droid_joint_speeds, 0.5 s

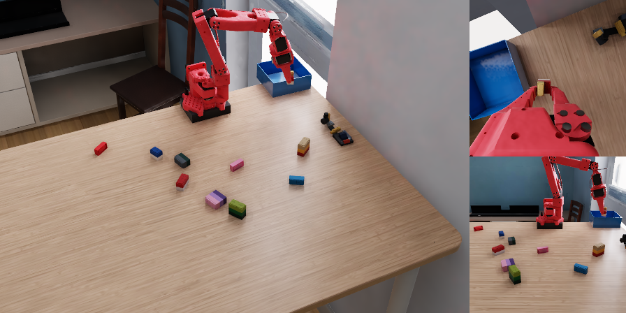R joints -77 -19 31 62 -95, 188 -48 80, 27 -6 -96, -34 -94 -3, 16. Camera -429 -1102 857, 32 70 -64, 91 -41 0

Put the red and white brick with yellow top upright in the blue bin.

[-0.74, 1.07, -1.17, 0.13, -0.19, 1.00]
